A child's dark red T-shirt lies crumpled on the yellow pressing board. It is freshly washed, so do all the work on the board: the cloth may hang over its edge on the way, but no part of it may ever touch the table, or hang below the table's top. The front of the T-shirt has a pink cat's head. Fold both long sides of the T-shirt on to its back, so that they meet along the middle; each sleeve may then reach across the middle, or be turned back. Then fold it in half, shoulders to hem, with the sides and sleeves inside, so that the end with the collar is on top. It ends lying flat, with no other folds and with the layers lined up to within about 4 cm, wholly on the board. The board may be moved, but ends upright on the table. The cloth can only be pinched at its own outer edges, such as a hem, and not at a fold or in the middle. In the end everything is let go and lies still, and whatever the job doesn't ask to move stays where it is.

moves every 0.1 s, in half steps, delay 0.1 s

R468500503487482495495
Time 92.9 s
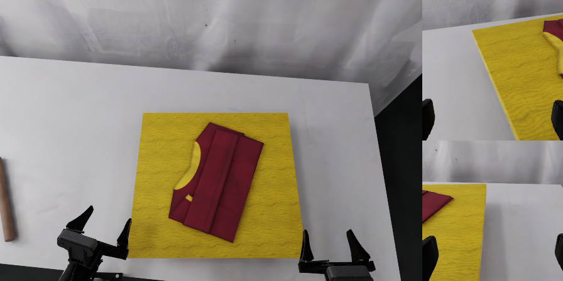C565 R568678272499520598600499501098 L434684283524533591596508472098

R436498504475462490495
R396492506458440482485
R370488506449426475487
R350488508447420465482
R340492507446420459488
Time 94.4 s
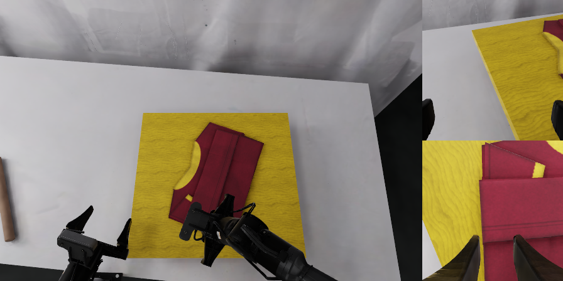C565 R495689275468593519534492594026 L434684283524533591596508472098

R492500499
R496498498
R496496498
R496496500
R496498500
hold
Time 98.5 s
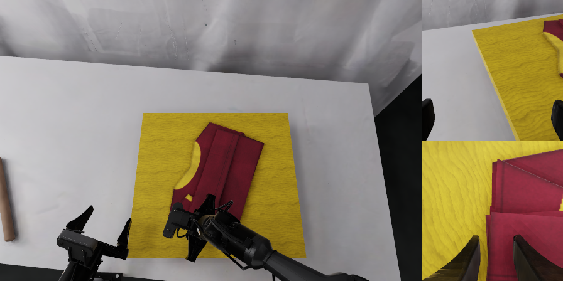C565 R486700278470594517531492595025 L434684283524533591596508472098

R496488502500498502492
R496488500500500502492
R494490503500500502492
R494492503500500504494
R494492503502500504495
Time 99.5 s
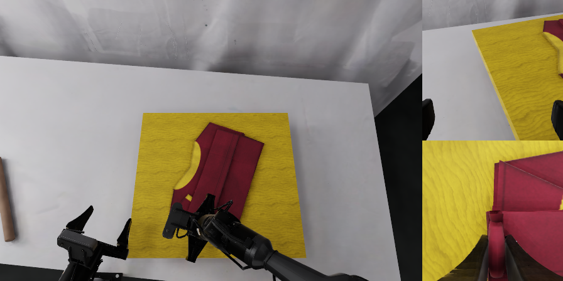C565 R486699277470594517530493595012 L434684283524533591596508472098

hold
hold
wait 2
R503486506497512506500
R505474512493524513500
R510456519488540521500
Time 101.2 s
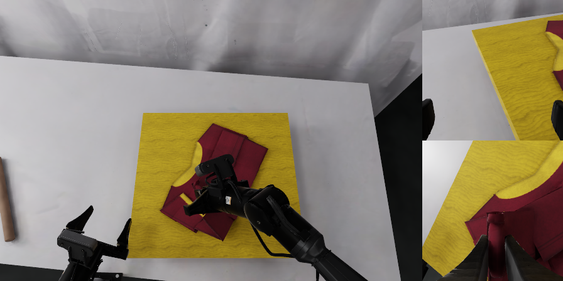C565 R492668294446577533582541540012 L434684283524533591596508472098

R505486506493510509500
R502498500494504503500
hold
hold
hold
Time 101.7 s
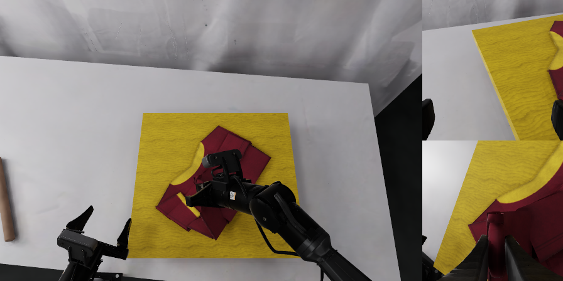C565 R492666295444576534582545535012 L434684283524533591596508472098

hold
hold
hold
hold
hold
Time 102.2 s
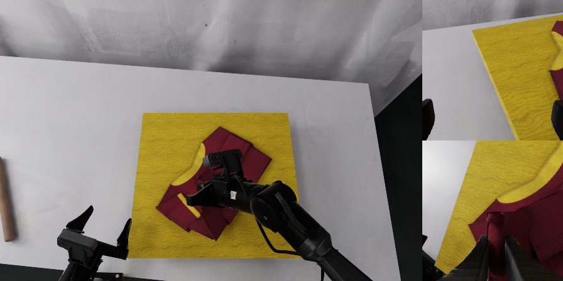C565 R492666295444576533582545535012 L434684283524533591596508472098

hold
hold
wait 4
R503488508499506506500 L504482500502510518500
R505474516497514510500 L508466501505518536500
R510456525494524519500 L514440503512532561500
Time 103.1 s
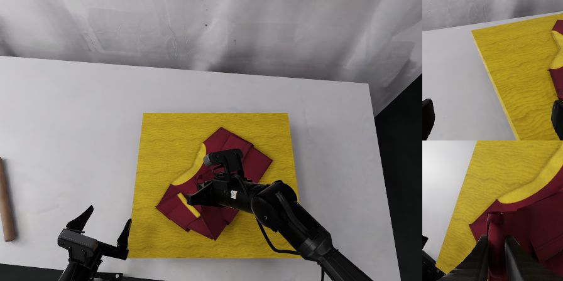C565 R492665296444576533582546533012 L435683283525533591595512470098

R513442531492530525500 L518424502517540575500
R517432535491534531500 L522412502522546588500
R517424537489534535500 L522408504527550594500
R518418539489534537500 L524406504533552595500
R518416539489534537500 L524404504537554595500
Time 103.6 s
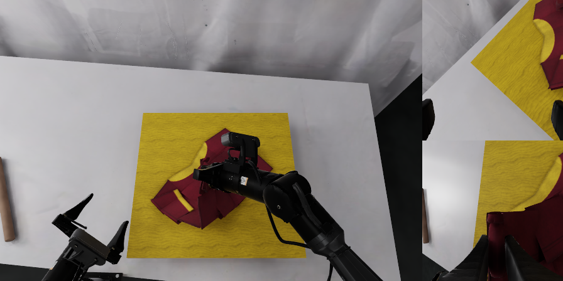C565 R495654304439568542577562511012 L439666283533536588561563452098

R517414537490534539500 L527400506543552592500
R517412537490532539500 L531396505547552590500
R515406537488530543500 L541384508550552584488
R513400537488530545500 L549376510554552581488
R509400535488528547500 L557368513557548575483
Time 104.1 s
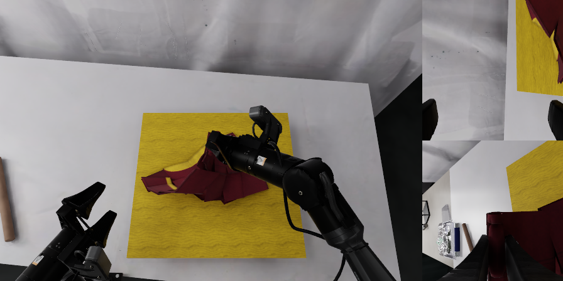C565 R498637313434554552557581488012 L446644284544531584492595469090

R507402535486526547500 L561366512561544573489
R507400537487524549500 L566364514563536569484
R510398539487522551500 L568364516564530566489
R509396537489520551500 L576374521562516567486
R509392537489518551500 L583380528564506566490
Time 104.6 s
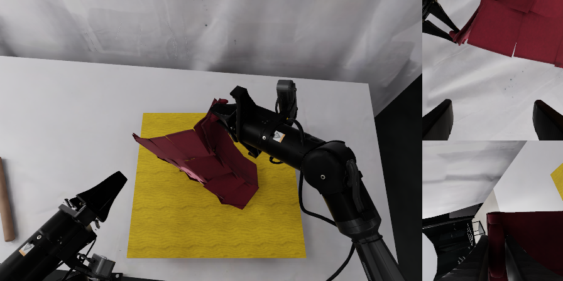C565 R500616321429536561524593472012 L460616286557520580445581519064

R507390535491514551500 L588394540565492568488
R507388533493512551500 L597404545563484571492
R505394528494506549500 L599418545557478569491
R504400526496504547500 L596426543552474563494
R504414522498502538500 L580440537543474552493
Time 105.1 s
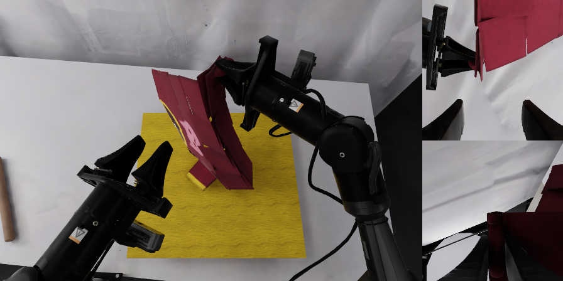C565 R502594329427514567488593466012 L480595294545509589415533540046

R504428518499500532500 L569450532536476543500
R503446512500500524500 L548460524527480530500
R503458508500500520500 L534466517522484522500
R502474504501500512500 L517480510513488513500
R502484502501500508500 L507490505507492507500
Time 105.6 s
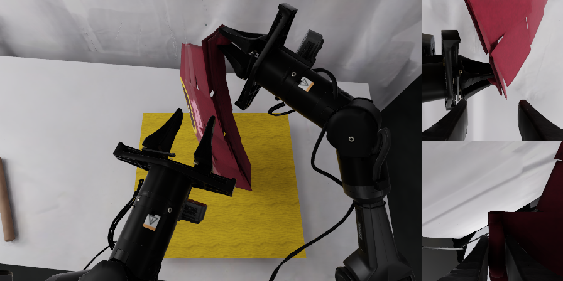C565 R502582333426501567470589466012 L494587299533499595405502533041

R502492500 L498496504502496504500
R502494500
R502492500
R502494502
R502494502
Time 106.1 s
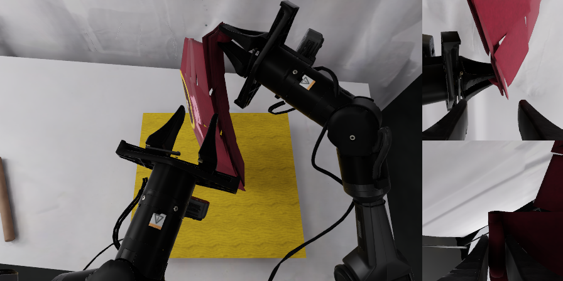C565 R502581333426500567469588465012 L494586300531498595405499531041

R502494502
R502496502
hold
hold
hold
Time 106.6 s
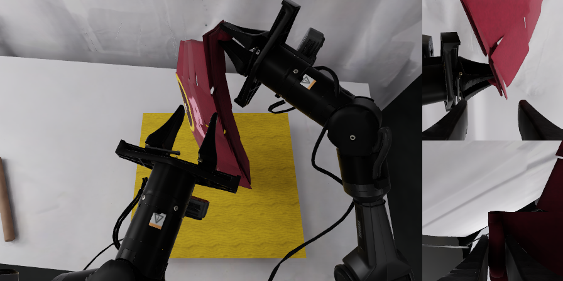C565 R502580333426499567468588466012 L494586300531498595405499531041

hold
hold
hold
hold
hold
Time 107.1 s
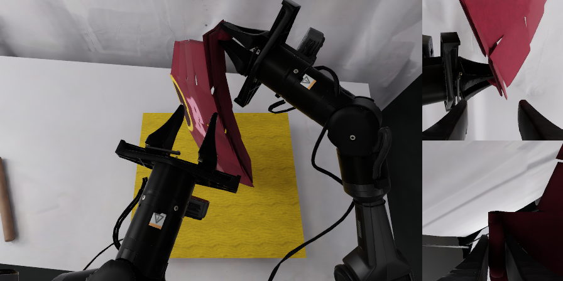C565 R502580333426499567468588466012 L494586300531498595405499531041

hold
hold
hold
hold
hold
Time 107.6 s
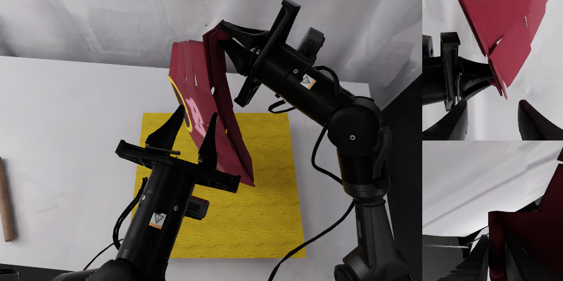C565 R502580333426499567468588466012 L494586300531498595405499531041

hold
hold
hold
hold
hold
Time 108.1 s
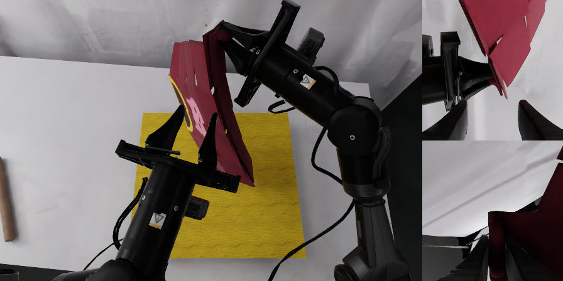C565 R502580333426499567468588466012 L494586300531498595405499531041

hold
hold
hold
hold
hold
hold
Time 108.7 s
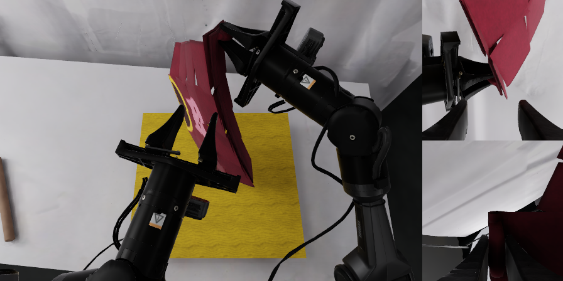C565 R502580333426499567468588466012 L494586300531498595405499531041

hold
hold
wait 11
R504500502 L493506495491504489500
R508500503 L487512489482508478500
R513504507498496500500 L474522480468514459500
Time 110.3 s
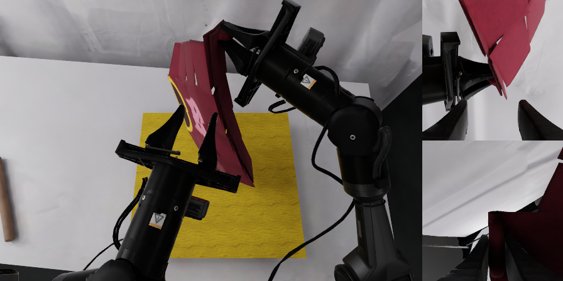C565 R503580333426499567468588466012 L494587300531499595405500531041

R515506507 L463530473459518446500
R519510510498494498500 L457540468450520436500
R521512512498492498500 L457546466443520431500
R528514518496494498500 L451556468439516427500
R534516521496494500500 L445562471437510427500
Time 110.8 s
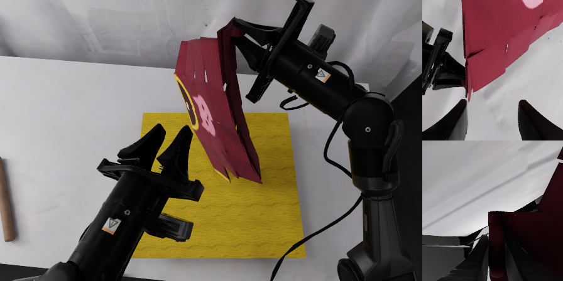C565 R508581336425499566467588464012 L483594295542515590419550530041

R540516522496496500500 L437572476435502428500
R544516524 L434576478435496430500
R547518526496496500500 L432578480437488427500
R547520526 L432580480437482427500
R547518526498494502500 L430580480439472425500
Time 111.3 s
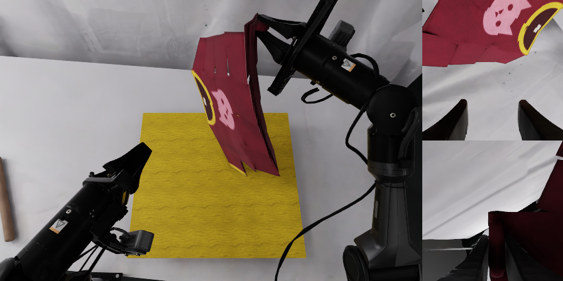C565 R518584341425499566466586463012 L468607293545529584447585499041

R546518524498494502500 L430578480439468425500
R544516524500494504500 L428578481443460423500
R544516522500492504500 L428580481444454421500
R538512519502490504500 L428582485448444418500
R532512515504488504500 L425582489452434416500
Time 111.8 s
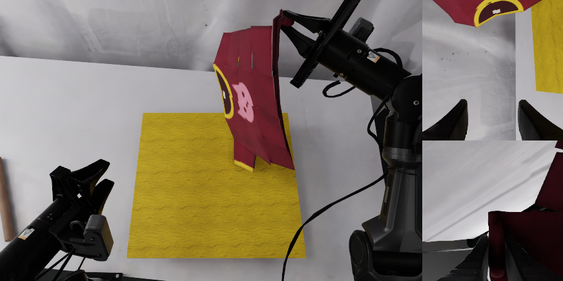C565 R530587348424497565463585462012 L450623290537541583500590456041

R523510510504488504500 L429586493456428420492
R519508506506488503500 L431586494461426421492
R512506503506488503500 L439574496469430429493
R510504501506488503500 L447566497476436434500
R506504499506488501500 L466548497485450447500
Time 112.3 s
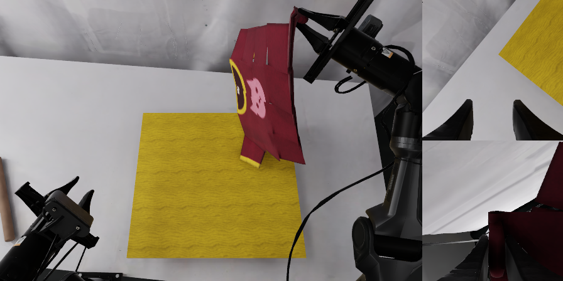C565 R536589351422491562462585463012 L433641289514552584564560452031

R502504498504490500500 L478536498492462457500
R498502496502492500500 L494518499497480470500
R495502494502494500500 L502506500500492482500
R493500493502494500500 L508500501503498488500
R493502493 L510498501503502492500
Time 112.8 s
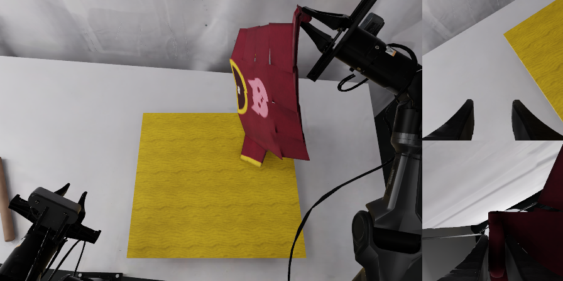C565 R537589352420489559462585464012 L427647289505556582584542466031

R495504494 L510498501505502491500
R496504496 L510498501503504494500
R498504498 L508498501503502494500
L504498500
hold
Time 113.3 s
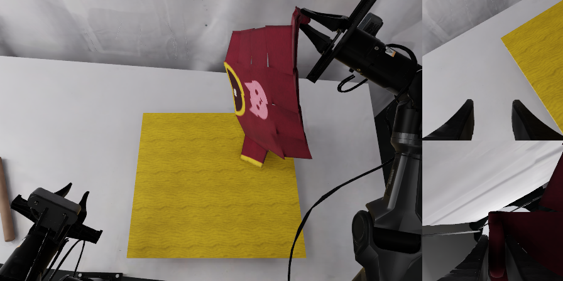C565 R537589351419489557463585464012 L429647289508555583585541465031

hold
hold
hold
hold
hold
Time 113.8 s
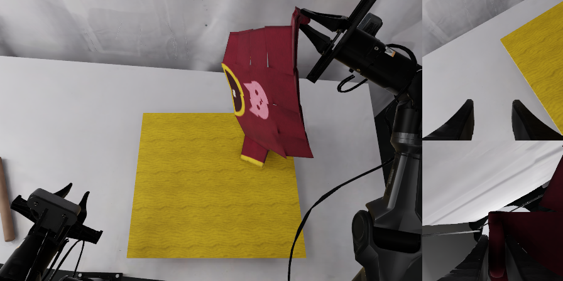C565 R537589351419489557463585464012 L429647289508555583585540466031

hold
hold
hold
hold
hold
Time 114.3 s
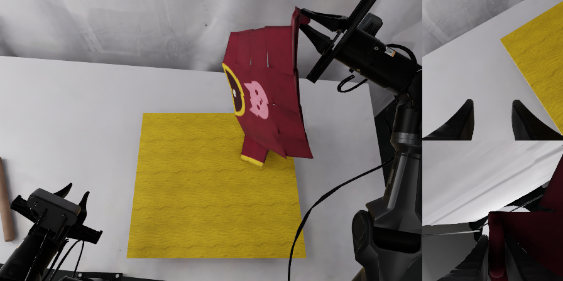C565 R537589351419489557463585464012 L429647289508555583585540465031

hold
hold
hold
hold
hold
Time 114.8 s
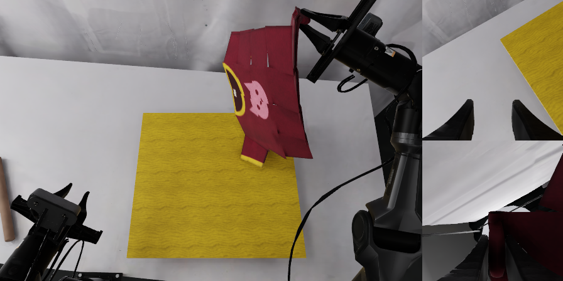C565 R537589351419489557463585464012 L429647289508555583585540465031

R487504491500500496500
R474508482499498492500
R451518466501496484500
R433524454504496478500
R425542447505492467500
R429558450506492461500
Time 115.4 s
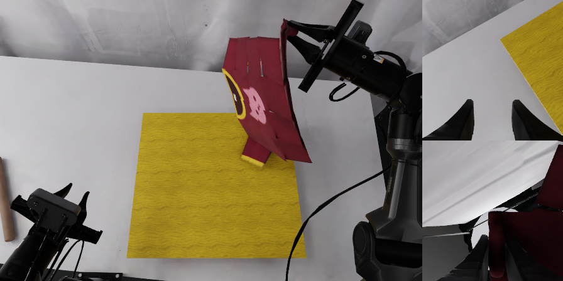C565 R530594346417496555471588462012 L429647289508555583585540465031

R438572456508492459500
R440582455508490457500
R439584453506490457500
R439582451504490457500
R439578451506492457500
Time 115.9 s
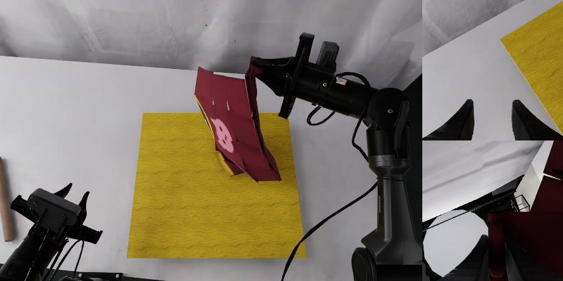C565 R517609337415518549498593463012 L429647289508555583585540465031

R442576455508492459500
R446570459510492461500
R450566462511490463500
R463550471509492471500
R474536478508494477500
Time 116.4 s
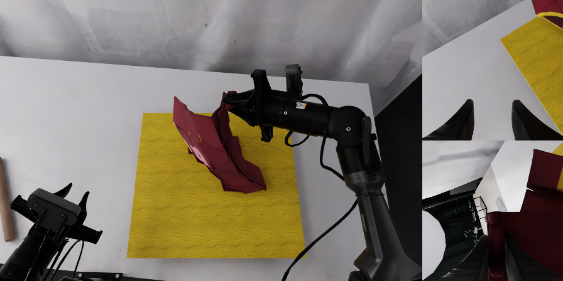C565 R505625328418538542525591467012 L429647289508555583585540465031

R487518487507498487500
R495506492505500491500
R498498496506500495500
R500496498506500497500
R498494496
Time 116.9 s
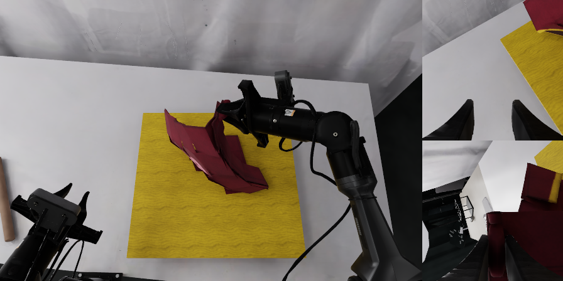C565 R503629326420543541532589469012 L429647289508555583585540465031

R498494496
R498496498
hold
hold
hold
